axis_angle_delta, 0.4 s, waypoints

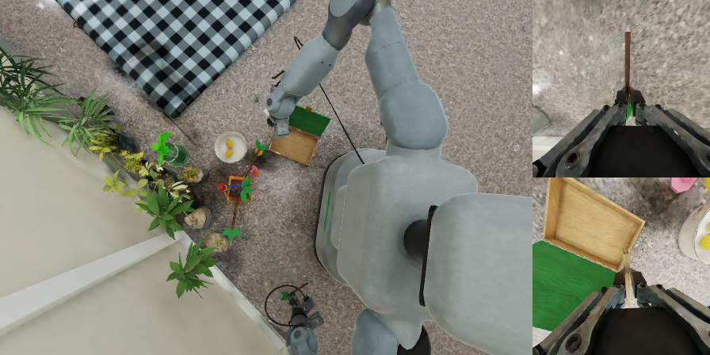R 292 -347 127, 1 -1 -100, 96 28 1, 10. L 104 404 71, 6 -18 -98, -63 76 -17, 7. Camera 286 -44 1251, 2 -6 -100, -99 -15 -1

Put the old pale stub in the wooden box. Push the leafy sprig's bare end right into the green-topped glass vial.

right position: -9.0 6.2 -5.4; rotation: 0.02 0.02 1.00 19.0; gripper: 0.0
left position: 7.4 -11.4 3.5; rotation: -0.70 -0.69 0.20 16.2; gripper: 0.0
